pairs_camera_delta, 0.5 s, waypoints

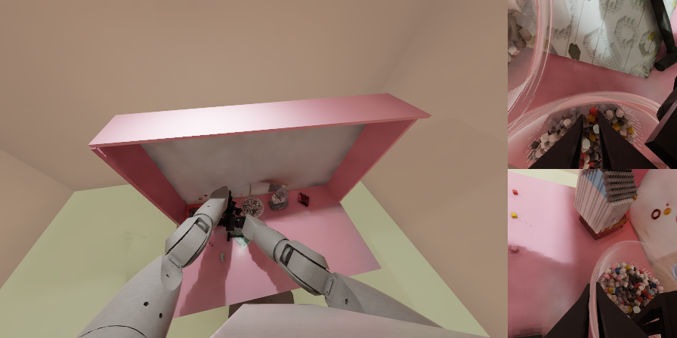R -213 352 939, -79 21 57, 2 -93 37, 7. L -166 322 1005, 8 81 58, -53 53 -67, 19. Base. Camera 1003, 0 -66 -75

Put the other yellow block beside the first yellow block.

R: position x=+1 y=+1 z=+1 rotation rx=-0.7 ry=+1.2 rz=-0.7 grip=-5 | L: position x=+1 y=-1 z=+1 rotation rx=-0.1 ry=-0.1 rz=-0.1 grip=-15 | base forward=+0 left=+0 turn_left=+0.0
